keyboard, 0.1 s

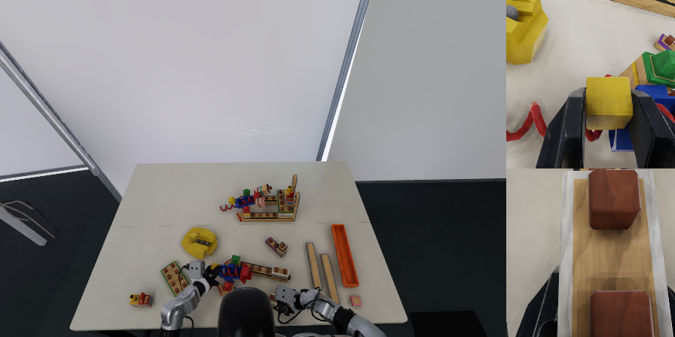R 81 996 245, -70 70 15, 21 0 98, 31. L -139 931 351, 39 46 80, 89 -40 -21, 24. Camera 1015, 0 74 67, 100 0 0

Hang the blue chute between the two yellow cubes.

R> d1 w1 x13 L> k1 x15
